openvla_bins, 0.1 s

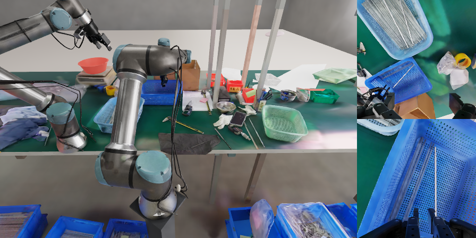R -109 -248 1381, -7 71 70, -33 -68 65, 18. L -422 -404 1110, 29 50 81, -83 -29 47, 87. Camera 706, 0 -83 -56

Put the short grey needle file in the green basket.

128 128 128 128 128 128 53 128 128 128 128 128 128 254
